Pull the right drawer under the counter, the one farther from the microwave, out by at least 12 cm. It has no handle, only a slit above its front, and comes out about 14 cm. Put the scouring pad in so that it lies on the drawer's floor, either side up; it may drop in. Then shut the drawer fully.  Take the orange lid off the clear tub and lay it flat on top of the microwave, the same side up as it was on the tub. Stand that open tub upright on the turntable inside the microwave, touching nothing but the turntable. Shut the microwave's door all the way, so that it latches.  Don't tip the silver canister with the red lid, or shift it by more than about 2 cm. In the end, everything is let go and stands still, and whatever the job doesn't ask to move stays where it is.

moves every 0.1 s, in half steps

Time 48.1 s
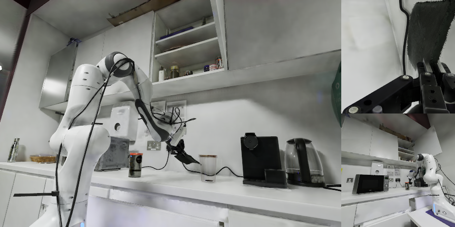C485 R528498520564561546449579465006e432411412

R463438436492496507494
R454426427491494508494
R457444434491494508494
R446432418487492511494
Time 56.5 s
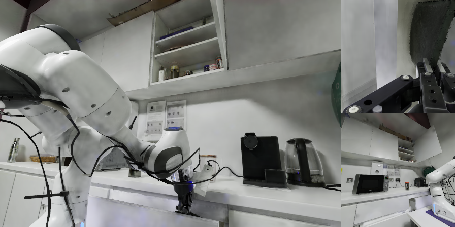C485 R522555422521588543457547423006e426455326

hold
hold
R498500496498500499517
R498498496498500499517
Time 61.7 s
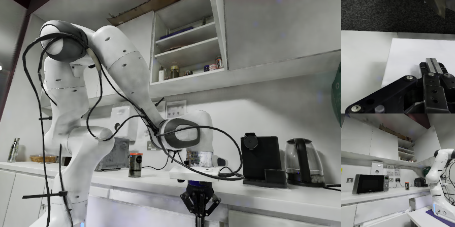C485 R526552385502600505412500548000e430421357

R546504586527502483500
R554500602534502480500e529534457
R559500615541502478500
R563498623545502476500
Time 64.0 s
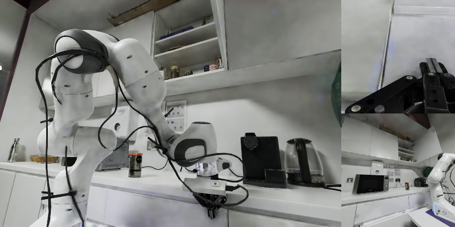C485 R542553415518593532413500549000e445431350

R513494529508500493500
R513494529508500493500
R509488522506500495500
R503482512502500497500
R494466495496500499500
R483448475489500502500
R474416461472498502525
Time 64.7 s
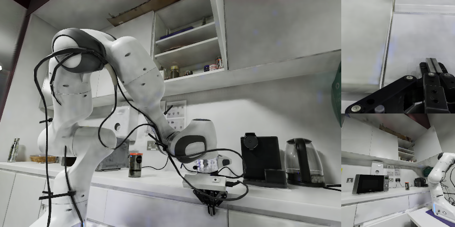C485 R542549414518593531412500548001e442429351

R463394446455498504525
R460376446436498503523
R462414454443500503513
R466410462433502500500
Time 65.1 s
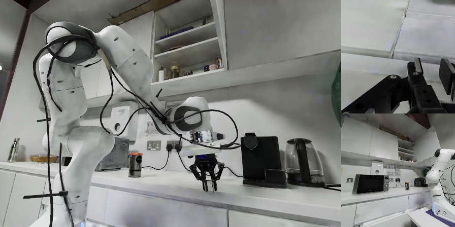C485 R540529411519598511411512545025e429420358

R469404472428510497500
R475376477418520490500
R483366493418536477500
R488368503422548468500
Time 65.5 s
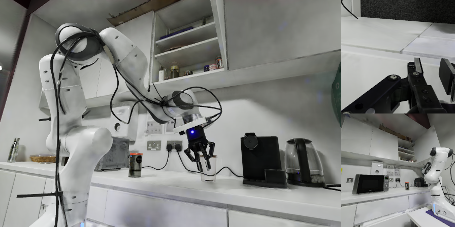C485 R535510414523595477417531546025e423414370

R489382519428550460500
R489392529433550453500
R488414546443532449500
R485430564452512447500
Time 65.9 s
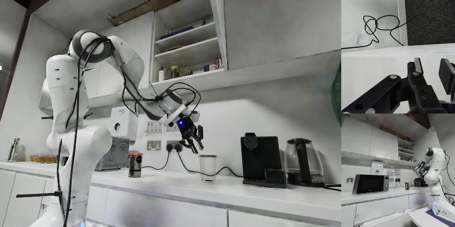C485 R532493424535578448436561548025e422410381

R478454591464484444500
R468466611471462444500
R458478625475444442500e466500495
R447486630478436442500e462502487
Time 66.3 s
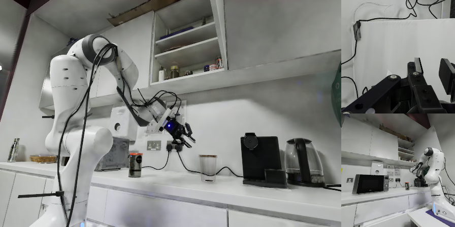C485 R527486446564557448450582528025e421409386

R450498622483430443500
R457506612486428445500
R472522586491430448500
R483532564492430450500
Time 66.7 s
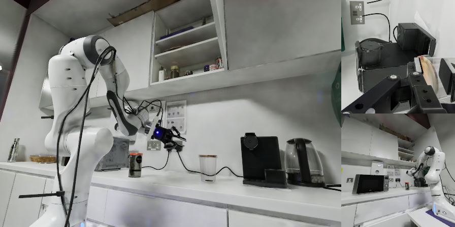C485 R522484467591531474470595509025e417409386

R492542541495436456500
R493546527494442461500
R495544511496456472500
R496540502496468482500
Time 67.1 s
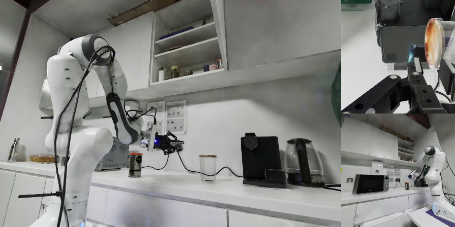C485 R521487474599511500489599502025e417410385

R498532493496480492500
R499526487495488496500
R502524484496494499500
R501524481494496501500
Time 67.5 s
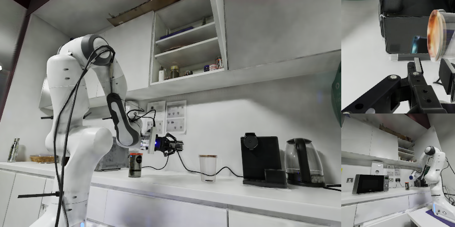C485 R520487475600508505492600502025e417410385

R503524480494496501500
R503524480494496501500
R501522481494498501500
R501516486
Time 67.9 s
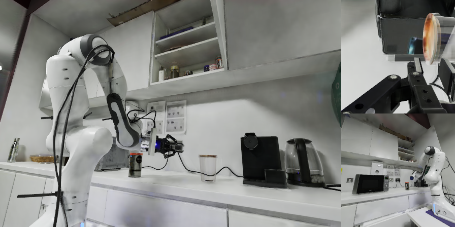C485 R521490473600508506492600500025e416410385

R499506494
hold
hold
hold
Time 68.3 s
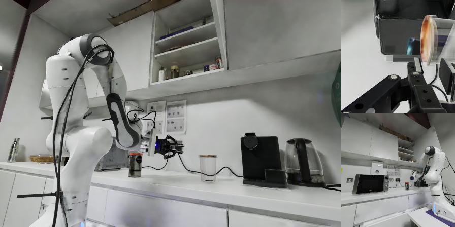C485 R521490473599508506492600499025e416410385

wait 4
R506504502
R512508504
R530520507501498496500
R549532511500500493500
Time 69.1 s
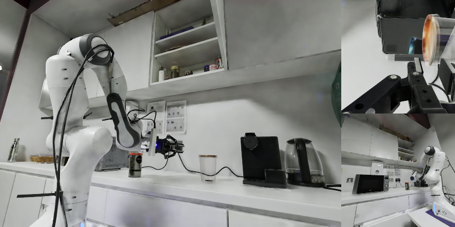C485 R521490473600507507493600500025e416410385

R565544513500500490500
R574548517501502488500
R576542521501502488500
R575536523501502488500
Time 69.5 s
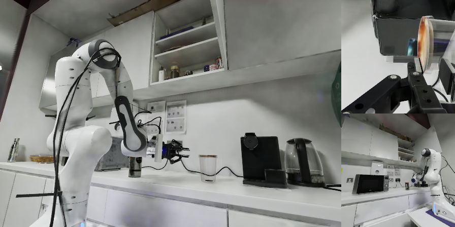C485 R530496473600503508497600500025e421409396

R569526521500502490500
R561516518500502493500
R554508515499504494500
R546504512
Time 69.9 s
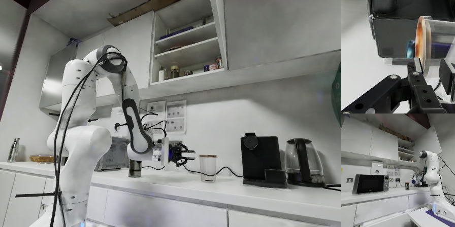C485 R537498475600501507499600500025e426409404

R539504511
R533506509
R526506509
R523508509
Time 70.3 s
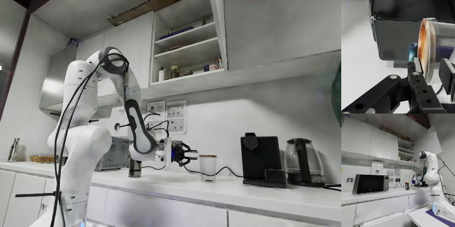C485 R540497475600500507500600499025e427409406

R517508510
R516508509
R514508508
R514508508
R514510508
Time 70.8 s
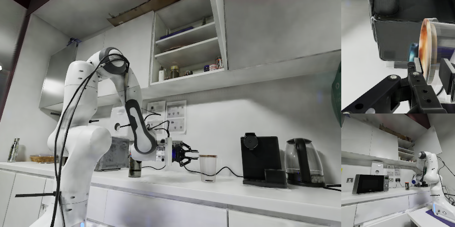C485 R541497475600500506500600499025e427409406

R513510509
R511510508502500501475
R508508506500500500475
R505504504500500500477
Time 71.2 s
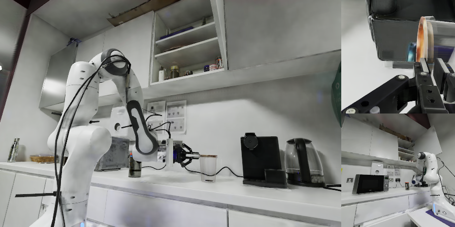C485 R543498476600500506500600500008e428409409

R503500502500500500488
R500506497
R497506498
R497506498
R497506498
R497506498
R497506498
R497506498
R497506498
R497506498
R497506498
R497504498
R497500498
R500494493
R503488490
R517484470500506500498
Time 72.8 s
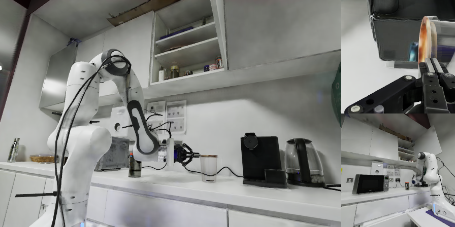C485 R543498476600500506500600500001e429409409

R533482452500512500498
R549482429500518500498
R559482419500522500498
R567482415498524499498
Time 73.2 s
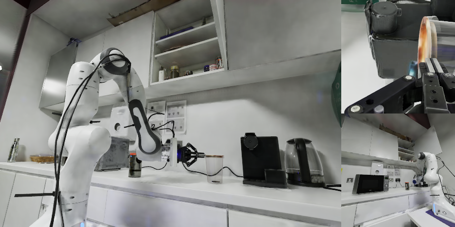C485 R548498468600500500500600501002e429409408

R573482417498526499498
R579482426498526499498
R585482436498526499498
R593482444498528499498
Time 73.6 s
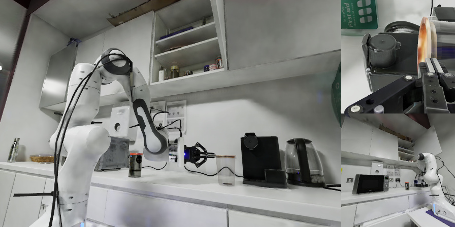C485 R560498454599501487500600501001e433410410

R600484452497530498498
R598486461497528498498
R594486470497524498498
R580488482497518498498
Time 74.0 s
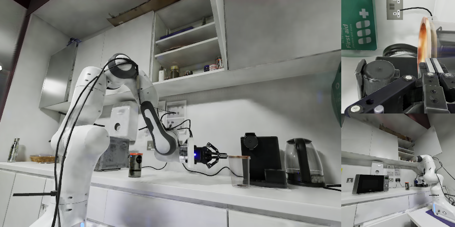C485 R572498447597500476500600501001e439413416

R569490491497514500498
R553490499500510500498
R542492504500508500498
R531492505506506499498
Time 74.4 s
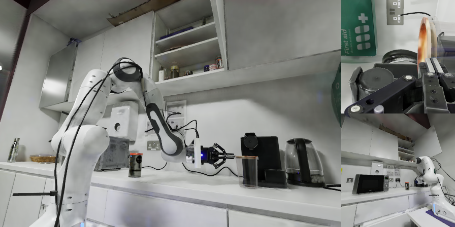C485 R579498446596500473501600501001e443415421

R521494505510506497498
R515492503515506496498
R509492504518504496498
R506490505521504495498
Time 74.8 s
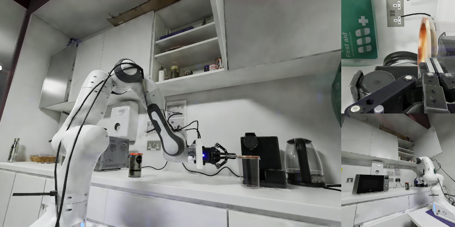C485 R581497446596499472502600504002e444415422

R505488506522504494498
R504488508524502495498
R503486510525502493498
R502486511525502493498
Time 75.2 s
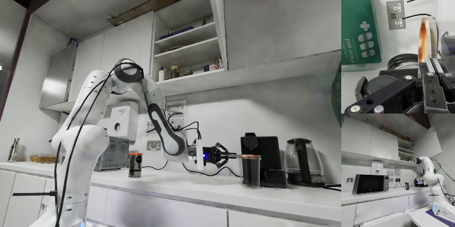C485 R582497445596499472504599512002e444415421

R501484513525502493498
R499484514524502495498
R496486512522502497498
R496488512520502497498
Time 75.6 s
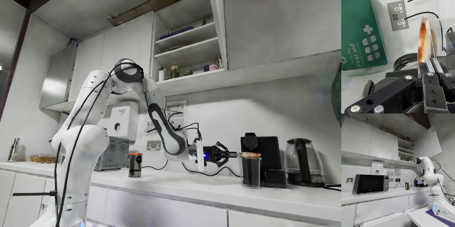C485 R582496446596499471507598519002e444415421

R495488511517502497498
R495490511514500498498
R495490511510500500498
R495492511507500500498
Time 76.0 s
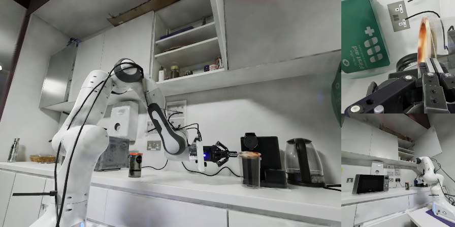C485 R582495446596499471508597523002e444415421

R495492511507500500498
R495492511
R495494506
R496494505
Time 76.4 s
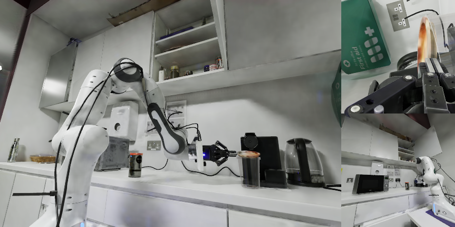C485 R582495447596499471508596526002e443415421

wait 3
R501500496
R501500496
R501496496
R500492497
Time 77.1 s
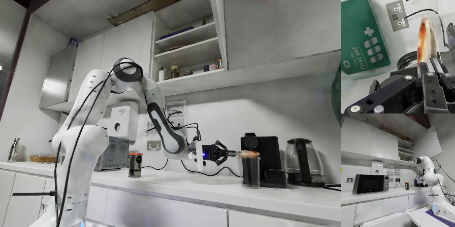C485 R581494447596500471508596527002e443415420

R497480498494502501498
R495470496492502501498
R482446497482500504498
R471426496472498507498
R446406510466492510498
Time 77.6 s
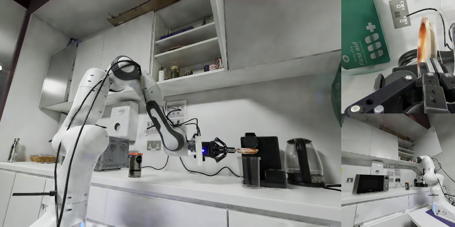C485 R581489448596500472505598520001e440413417

R420396521463488510498
R392394545467480508498
R375394565474472505498
R363408578482470504498
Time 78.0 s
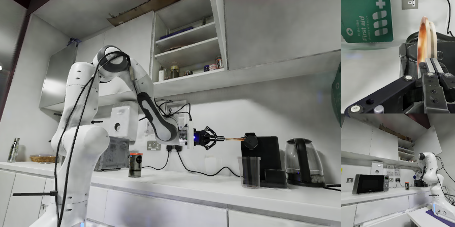C485 R569475458598501483500600506001e430409404

R361420581486468502498
R351438589489468502498
R344454594492468501498
R338466602494466501498
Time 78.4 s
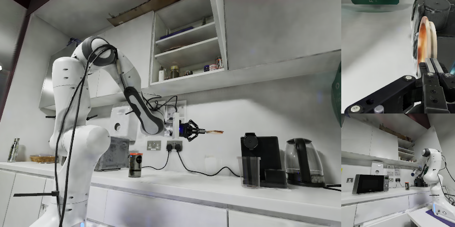C485 R548465475600502501498600502001e419409391

R335472607496466499498
R343476603496468499498
R348476599496470499498
R351476602496470499499
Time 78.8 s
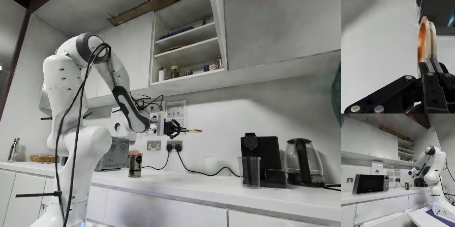C485 R526462491598503518497600501001e414410384

R351476604497468500498
R349476608498468499498
R348476609498468499498
R350476603498468499499
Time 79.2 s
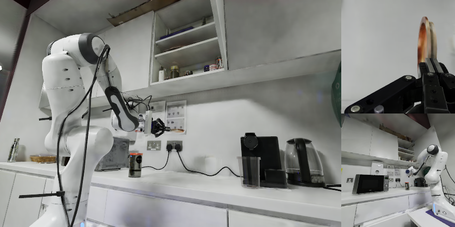C485 R499459511593503538497600500001e413411381

R355474600497470500498e496500502
R351470592497468500498e496500499
R346466588496466499498
R337466584494464501498
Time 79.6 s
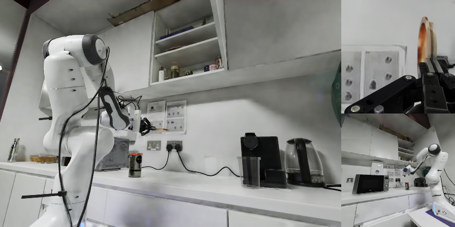C485 R475456526583505555496600498001e412411381

R332466580496462502498
R329466578496462502498
R329466578496462502498
R335472573494466501498
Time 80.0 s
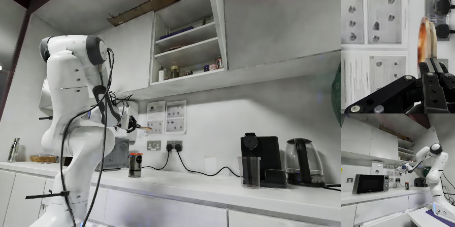C485 R450452536571507570495600496001e412411380

R342476573494468501498
R342488573493470502498
R340496573490470503499
R337504574489470505498
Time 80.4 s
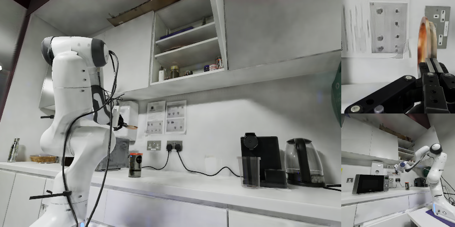C485 R421449545555510583494600492001e412410384

R334510571488472503499
R340512569488474503498
R343512568488476503499
R354516571488478503499
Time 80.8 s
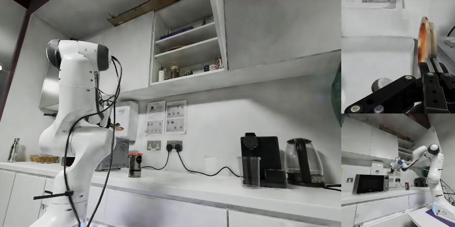C485 R398450552542515590493599487001e412409390

R361520574488480503499
R388530582490484503498
R413538588492490501499
R446544584496496499499
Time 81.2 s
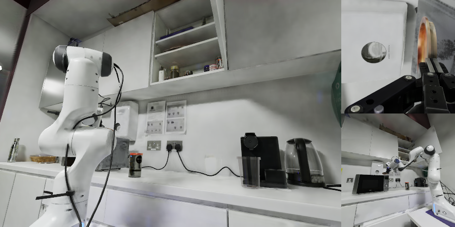C485 R378453559532520593492598482001e411409401

R469546579
R485536564
R497526548504504495498
R501512533505504496499
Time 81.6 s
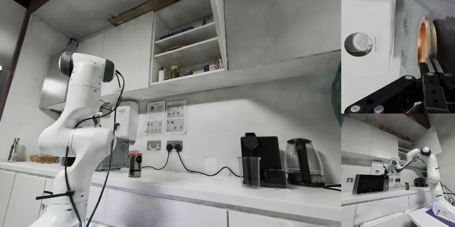C485 R373460567529524593492597478001e410410411

R503504522505506496499
R505502516505506496499
R507502515505506496499
R508502513505506496498
R508502513505506496498
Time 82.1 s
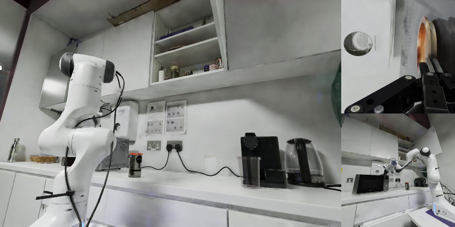C485 R373460568529523593492597478001e410410413

R508502513505506496499
R505502514505504496499
R505500511
R504500508
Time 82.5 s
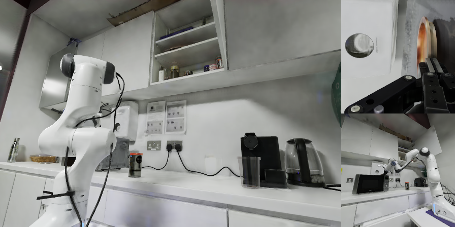C485 R373461569532521593494598480001e410410415

R505498504
R504498501
R504498498
hold
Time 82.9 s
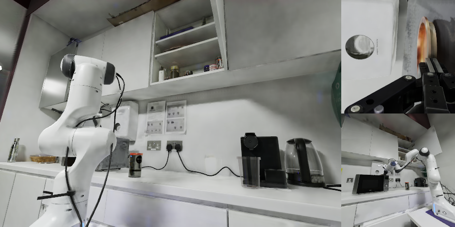C485 R374461570532521592494598480001e410410415

hold
hold
hold
hold
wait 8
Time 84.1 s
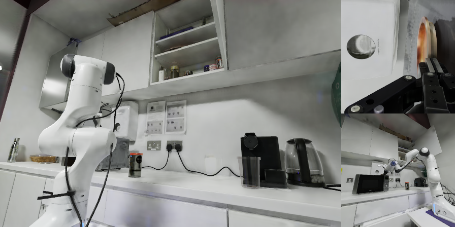C485 R374460570532520593494598481001e410410415

hold
hold
R500502497499500502514
R501502498500500500510
R501500498500500500509
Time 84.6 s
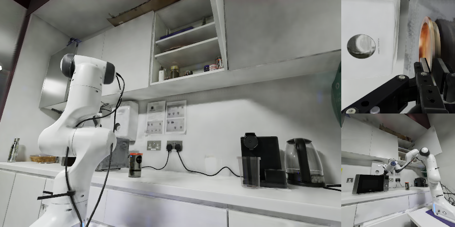C485 R374460570532520593494598481012e410410415

hold
R500506500
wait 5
R499504502499500502500
R499504502496500502500
R500510503486500505500
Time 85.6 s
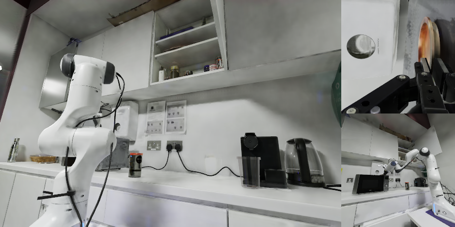C485 R374460569532520593494598481011e410410415

R500514503478500509500
R502520504468500509500
R502522507463500510500
R501522508463500510500
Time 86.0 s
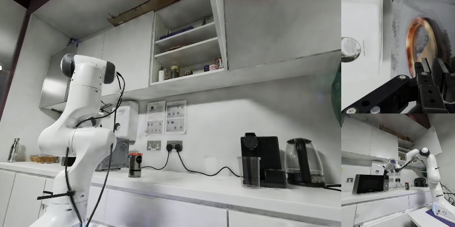C485 R374463569530532590488595470011e410410414

R500522507464500508500
R496516502474498505500
R491510496480498503500
R485502479487498501500
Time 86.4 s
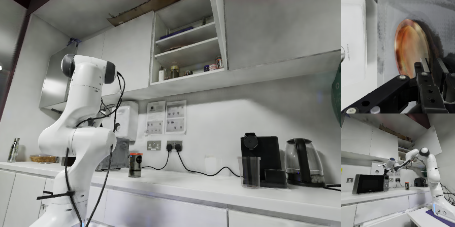C485 R374464568529545585484589458011e411410414

R482494464490498500500
R470490429493498500500
R461484394494498498500
R463516378498496496488
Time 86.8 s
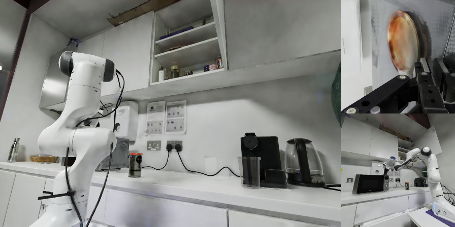C485 R369464561526547584483588456011e410410409

R472548373499494494488
R490606391502492494490
R503646415506488495500
R507676436508484496500
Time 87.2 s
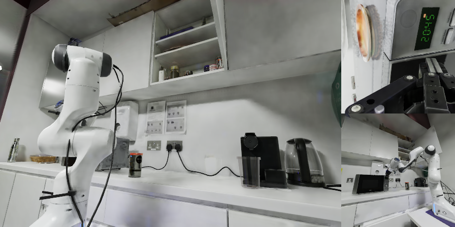C485 R366479546523545586487589456000e410409401

R509688450508482496500
R508680466507482498500
R501668481507484498500
R501640508504488501500
